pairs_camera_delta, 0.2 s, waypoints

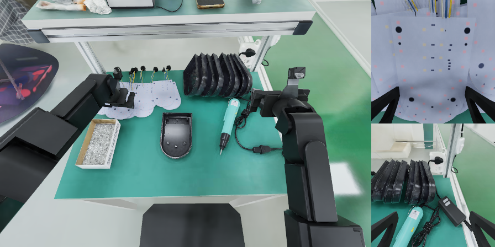R 258 -98 505, 1 -61 80, 100 -1 -2, 99. L -269 -75 697, 3 33 94, 100 6 -5, 91. Base. Camera 581, -1 -50 -87

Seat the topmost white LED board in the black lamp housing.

R: position x=+0 y=+0 z=+0 | L: position x=+0 y=-3 z=-5 rotation rx=+0.0 ry=+0.0 rz=-0.4 grip=-7 | base forward=-1 left=+0 turn_left=+0.0
